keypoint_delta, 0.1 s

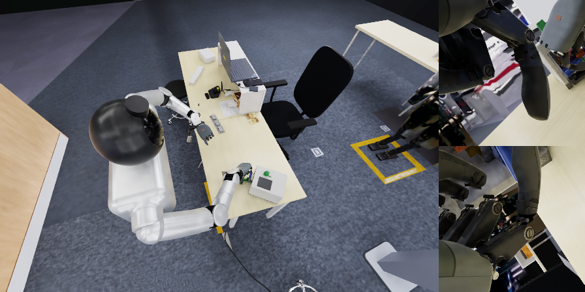R 161 1036 445, 49 81 -34, 31 20 93, 32, tips 22 90 50, 6 148 132, -22 87 78, -43 102 82, -63 120 75. L -87 975 688, 42 91 -9, -35 25 90, 39, tips 20 -58 60, 15 -142 139, -18 -101 59, -38 -117 63, -56 -130 67. Camera 1081, 0 83 56, 100 0 0

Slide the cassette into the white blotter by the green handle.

R483487488496483473512490483t500501500i500500500l500500500 L500500500499501504502499496t500500500i500500500
